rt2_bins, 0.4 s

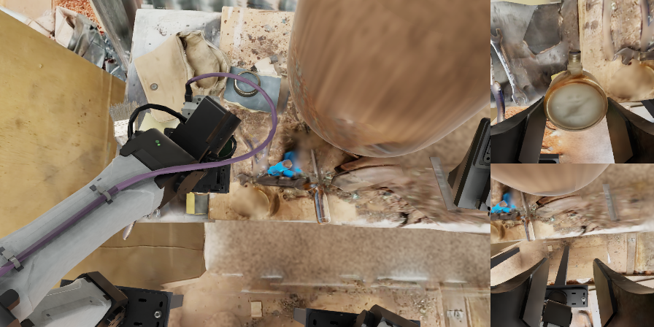R 222 -281 317, 63 -1 -78, -1 -100 0, 49. L 245 94 96, 39 -1 -92, 2 -100 2, 62. Camera 55 1 778, 32 2 -95, 11 -99 1

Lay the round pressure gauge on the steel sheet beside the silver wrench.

0 128 128 128 128 128 128 109 135 164 128 127 124 188 193
